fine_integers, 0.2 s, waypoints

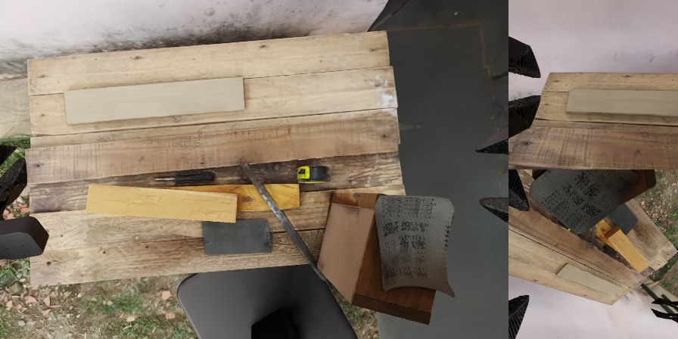R 194 -461 330, 50 52 -69, 78 6 62, 95. L 567 115 206, 64 -29 -71, -65 29 -70, 24. Camera 305 -210 758, 7 -4 -100, -50 -87 0
19446,-46080,33047,17174,22228,11941,9455,56663,11515,20560,-14037,21601,-8890,2358

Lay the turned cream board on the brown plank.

27464,-46586,30866,18477,21408,13191,9457,56666,11504,20588,-14047,21610,-8875,2368
